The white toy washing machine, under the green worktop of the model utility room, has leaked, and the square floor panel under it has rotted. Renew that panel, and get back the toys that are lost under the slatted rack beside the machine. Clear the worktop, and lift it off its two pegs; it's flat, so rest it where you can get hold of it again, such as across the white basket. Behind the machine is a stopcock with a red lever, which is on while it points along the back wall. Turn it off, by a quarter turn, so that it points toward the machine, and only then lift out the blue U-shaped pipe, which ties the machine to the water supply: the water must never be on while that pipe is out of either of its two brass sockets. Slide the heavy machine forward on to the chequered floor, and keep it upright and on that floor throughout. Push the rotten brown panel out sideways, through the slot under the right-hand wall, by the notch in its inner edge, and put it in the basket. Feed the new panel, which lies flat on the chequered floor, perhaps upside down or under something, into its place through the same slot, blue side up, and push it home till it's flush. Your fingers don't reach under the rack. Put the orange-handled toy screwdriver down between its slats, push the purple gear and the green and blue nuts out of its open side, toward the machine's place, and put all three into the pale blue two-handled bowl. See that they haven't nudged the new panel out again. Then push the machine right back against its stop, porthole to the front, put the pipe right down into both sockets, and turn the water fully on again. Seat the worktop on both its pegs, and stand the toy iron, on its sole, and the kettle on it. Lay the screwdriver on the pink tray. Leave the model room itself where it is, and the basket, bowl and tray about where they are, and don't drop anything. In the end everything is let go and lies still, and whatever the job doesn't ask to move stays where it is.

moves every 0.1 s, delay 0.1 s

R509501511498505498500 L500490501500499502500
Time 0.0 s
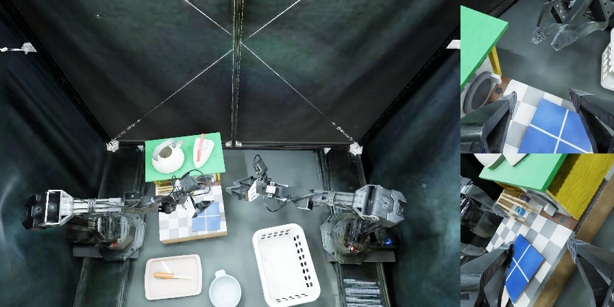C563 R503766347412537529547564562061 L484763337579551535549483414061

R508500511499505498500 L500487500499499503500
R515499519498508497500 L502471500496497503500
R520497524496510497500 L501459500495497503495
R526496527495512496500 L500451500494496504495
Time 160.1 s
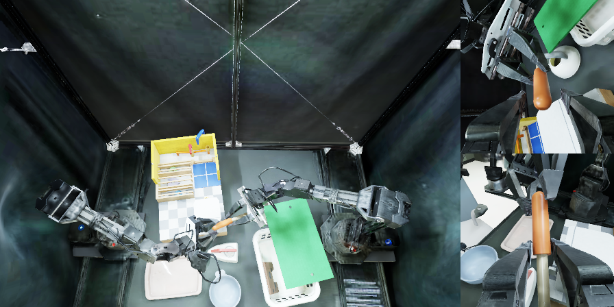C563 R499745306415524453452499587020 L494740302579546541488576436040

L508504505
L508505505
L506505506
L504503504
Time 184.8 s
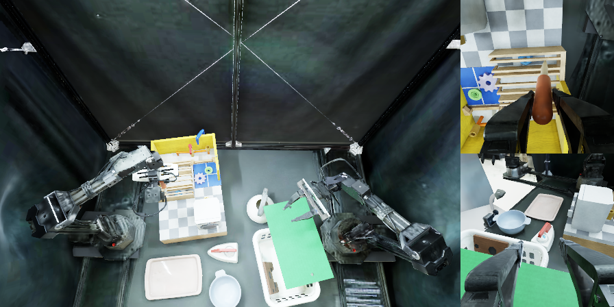C563 R551745312415524453451498587040 L441750343501600493401500486020

L500501502
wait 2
L500509501
L499518501
L500522501
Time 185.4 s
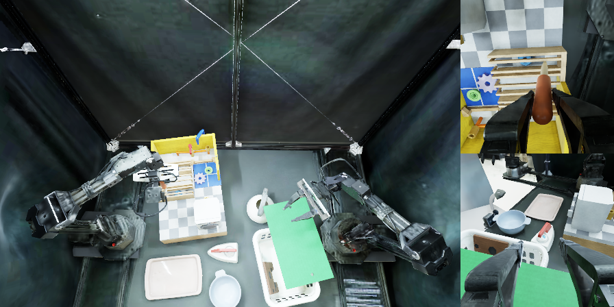C563 R551745312415524453451498587040 L441752343501600492401500486020

L500523500
L500514501
L500507500
hold
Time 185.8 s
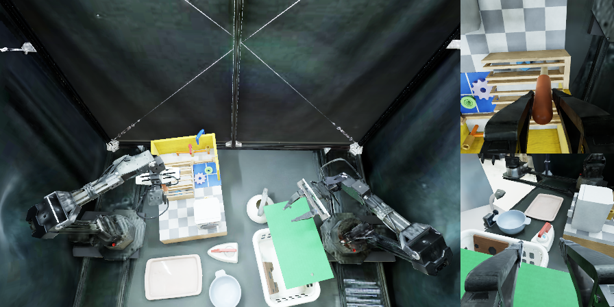C563 R551745312415524453451498587040 L441759343501600492401500486020

hold
L510499502
L520500503500499498490
L529499505501499497490
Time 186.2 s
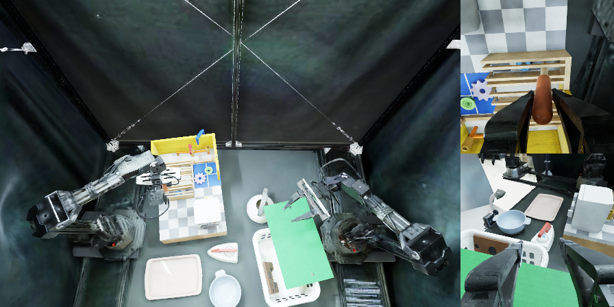C563 R551745312415524453451498587040 L442760343501600492401500486020

L533497505501500496490
L534497504501500497490
L534496505501500497490
L535497505501500497490
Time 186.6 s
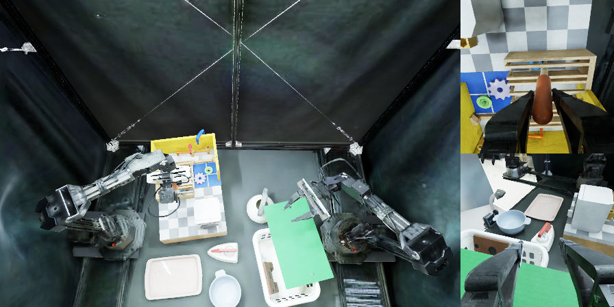C563 R551745312415524453451498587040 L451760345503600492401502486020

L535496505501500496490
L535495504501500496490
L534496503501499496490
L532495501501499496490
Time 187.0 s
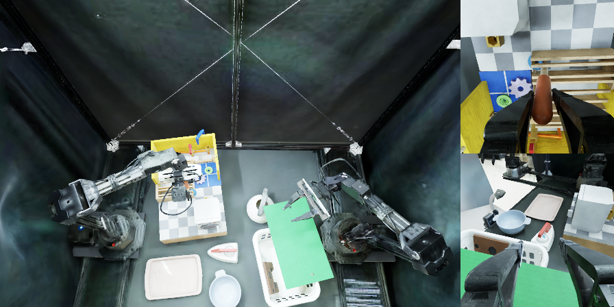C563 R551745312415524453451498587040 L462760347506600492401504486020

L529495499501500496490
L528496498501500497490
L527496498501500497490
L520495498
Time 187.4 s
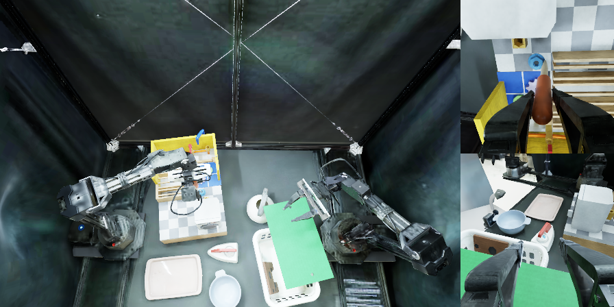C563 R551745312415524453451498587040 L470760347508599493401507486020

L512496498
L507495499
L506496499
L501485498500495499490
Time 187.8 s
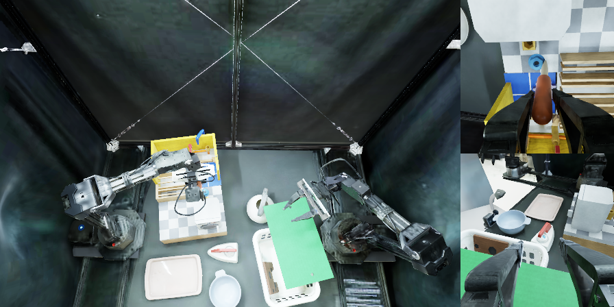C563 R551745312415524453451498587040 L473760346508599493401507486020

L497476498500491499490
L497469498500486500490
L499465499500482500490
L501464500501480500490
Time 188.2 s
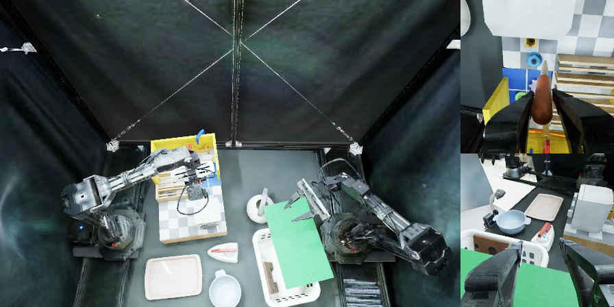C563 R551745312415524453451498587040 L472755346508599493404505473020

L501466500501480501490
L501468500500480501490
L502469500500480501490
L502469500500480501490
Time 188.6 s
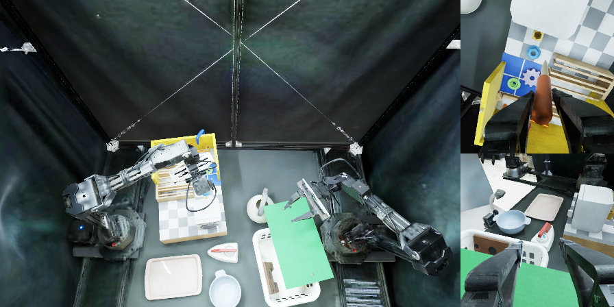C563 R551745312415524453451498587040 L472744346507600494414503449020

L502469500500480502490
L502469500500480502490
L501469500500480502490
L500478500500488500490
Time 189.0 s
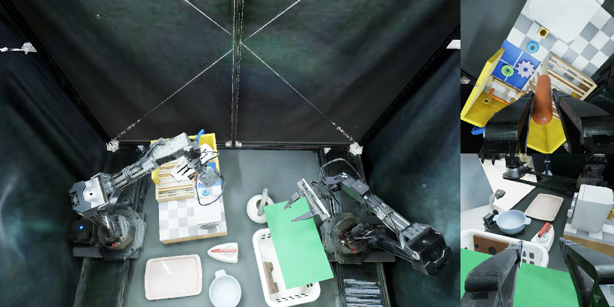C563 R551745312415524453451498587040 L473735346505600494431499428020

L501488500501495499490
L501494499
L500495500
L500495499
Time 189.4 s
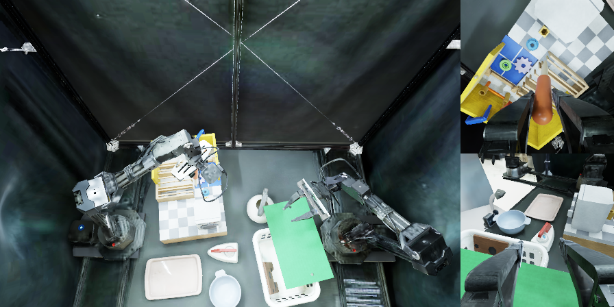C563 R551745312415524453451498587040 L473732346505600494436499423020

L500495500
L501497499
L500497500
L499498500
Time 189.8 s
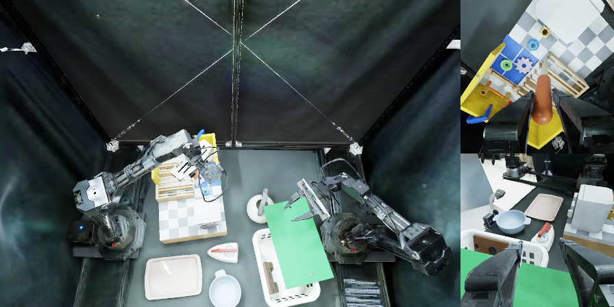C563 R551745312415524453451498587040 L473731346505600495436499423020

hold
hold
hold
hold
L499498500
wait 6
R493498509493502498500
R486497518486505497500
R480495526481507496494
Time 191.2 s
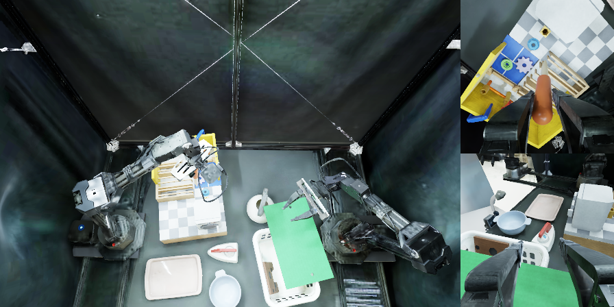C563 R550745313415523453453504588040 L473731346506600495436500423020

R478494528481507496494
R478495529481506496493
R478497529481506497500
R477499529481506497494
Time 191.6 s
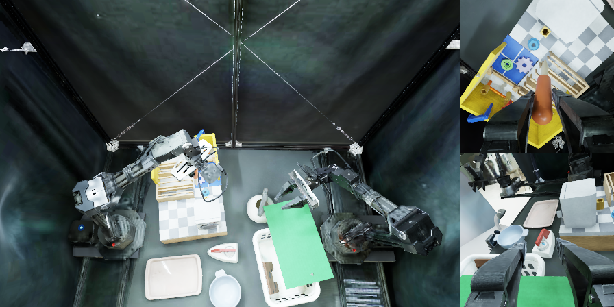C563 R544745324412517456462529588032 L473731346506600495436500423020

R477501529481506497500
R478502529481506497494
R478504529481506497500
R478506529481506497495
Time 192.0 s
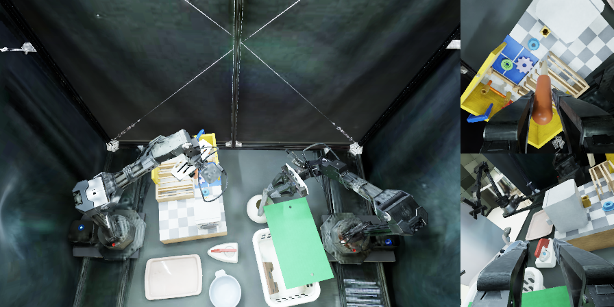C563 R536747334409511460471553580025 L473731346506600495436500423020

R479507529481506497500
R480509529481505497495
R480510529481505497500
R480512529482505497494
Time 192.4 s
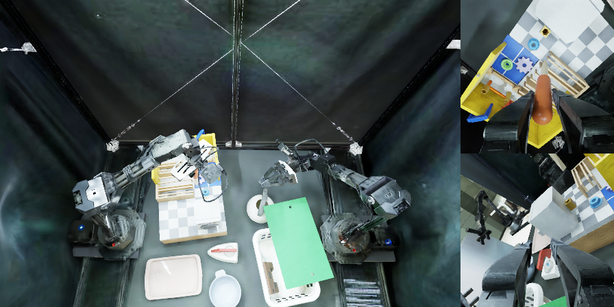C563 R530753345406506465481574564019 L473731346506600495436500423020

R481514529482506497500
R481515529482506498494
R482517528482506498500
R483519527482505498500
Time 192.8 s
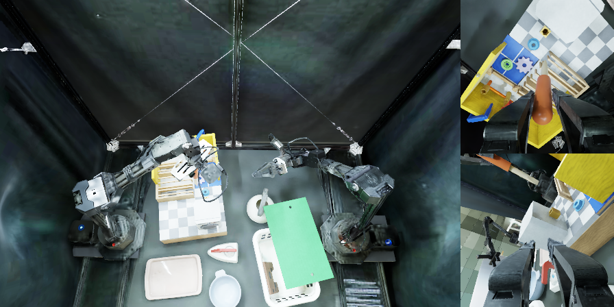C563 R524760356404503472490589544012 L473731346506600495436500423020

R484520527482505498500
R488510516490503499500
R489511516490503499500
R488516518487504499500
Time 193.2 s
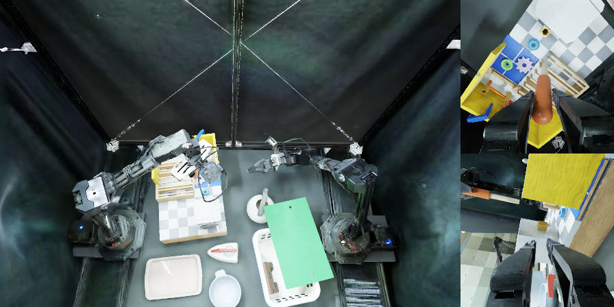C563 R520769365402501478496597523011 L473731346506600495436500423020

R490511514491503499500
R488512512492503500490
R484517513491503500490
R483518511491502499500
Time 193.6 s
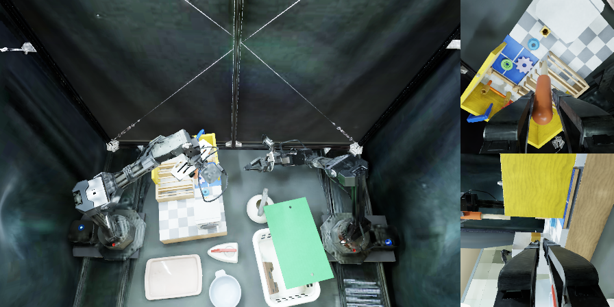C563 R517777370401501484500600508001 L473731346506600495436500423020

R478517505495501500500
R474515499
R473512496
R476507495503499502500
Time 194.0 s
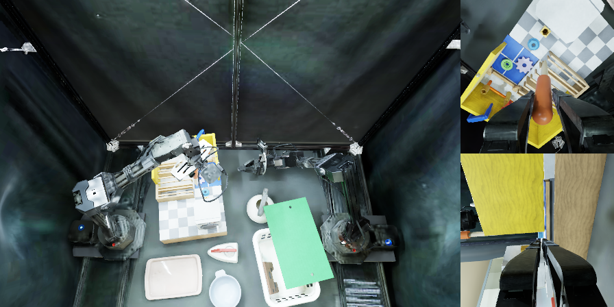C563 R510787373401501486502600498000 L473731346506600495436500423020

R484501497504499502500
R485496498504499502500
R485493498504499502500
R484490497504499502500
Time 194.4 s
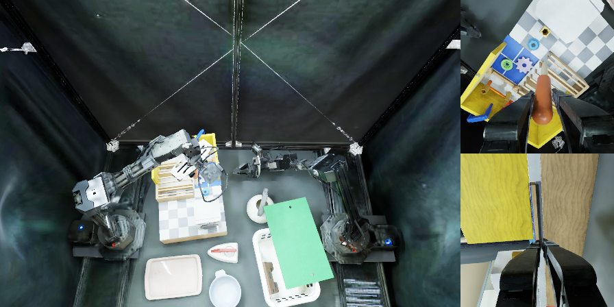C563 R505792372401502486502600497000 L473731346506600495436500423020

R485490496504499502500
R487489497504499502500
R488489497504499502500
R488490497503499502500
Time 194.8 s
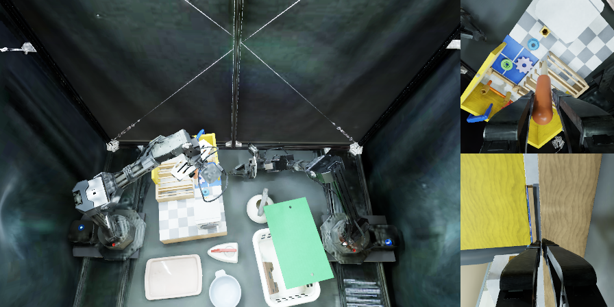C563 R501793371401502487502600498000 L473731346506600495436500423020

R488490496503499502500
R490489497503498503500
R493488497503498502500
R496488498503499502500
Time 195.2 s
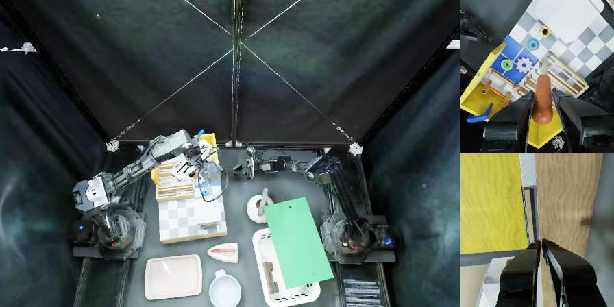C563 R499793371401502487502600498000 L473731346506600495436500423020

R497487498503499502500
R496487498504499502500
R497488498503499502500
R497488498503499502500
R498487499503499502500
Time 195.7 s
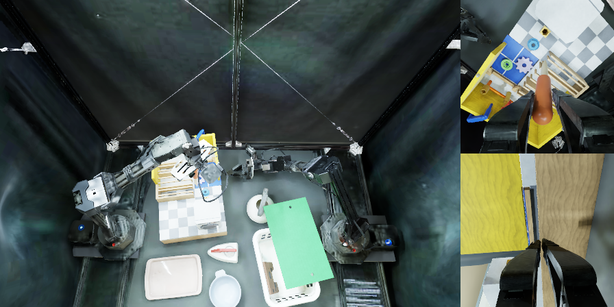C563 R498793371401502486502600498000 L473731346506600495436500423020

R498489500503499502500
R499493501
R500496500
R500497500
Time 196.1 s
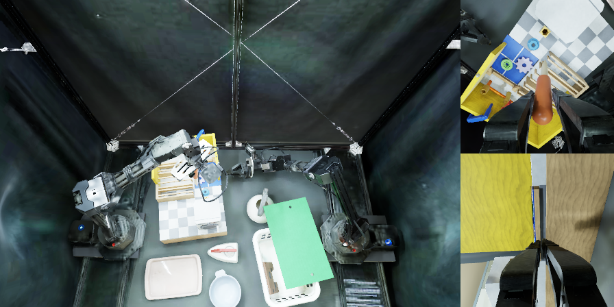C563 R498791371401500486500600500000 L473731346506600495436500423020

hold
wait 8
R497500499
R494500499
R493500499
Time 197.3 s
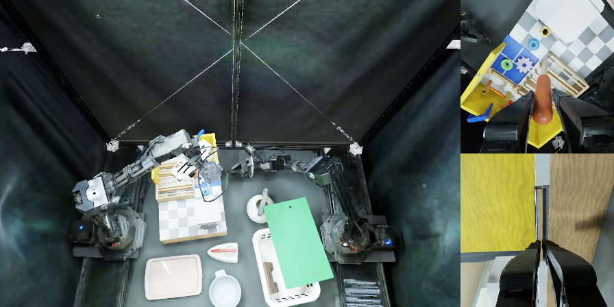C563 R497790371401500486500600501000 L473731346506600495436500423020

R492501499
R492502499
R493504499
R493505498
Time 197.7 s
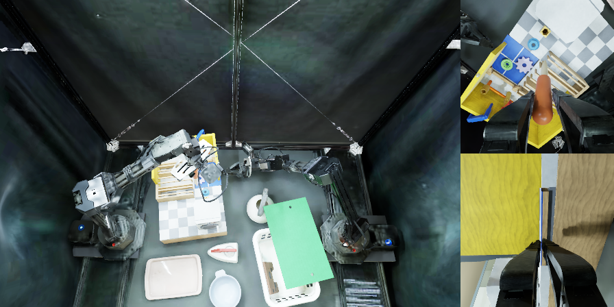C563 R495789370401499485499600503000 L473731346506600495436500423020

R492506498
R493508498
R492509498497500498500
R491510498497500498500
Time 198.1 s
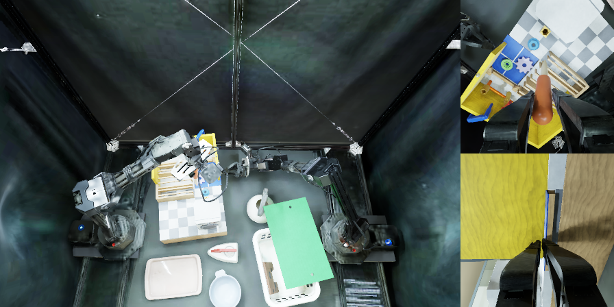C563 R493788370401499485498600503000 L473731346506600495436500423020

R493511498497500498500
R493512497497500498500
R492512497497500498500
R500500500500500500500
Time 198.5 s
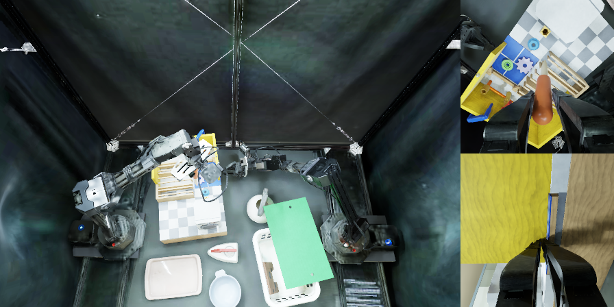C563 R491787370401499485498600503000 L473731346506600495436500423020

R500500500
R499501499
hold
R512499501
R525497504
R535491506
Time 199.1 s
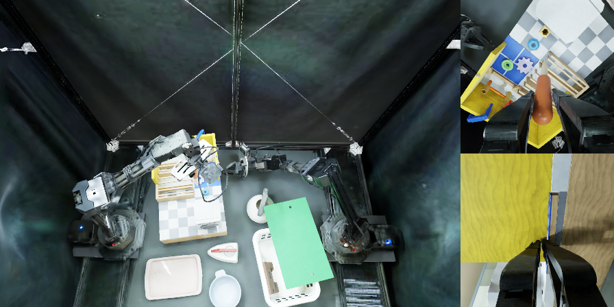C563 R492787370401499484498600503000 L473731346506600495436500423020

R541487511
R539486508
R538475506
R538465505
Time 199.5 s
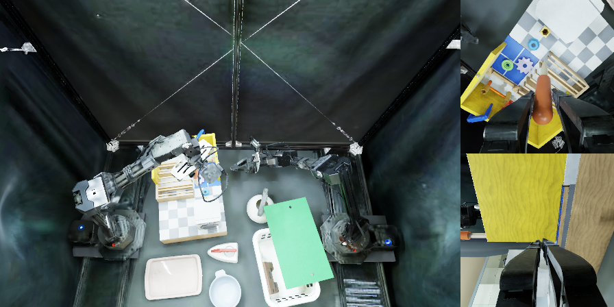C563 R505781372401498485497600504000 L473731346506600495436500423020

R533455505
R528451504
R521458502
R516467501
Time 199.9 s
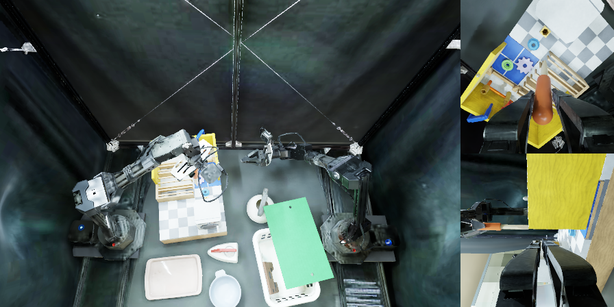C563 R515763374401497484497600505000 L473731346506600495436500423020

R509484501
R505497502
R503506503497501498500
R502507502497501498500
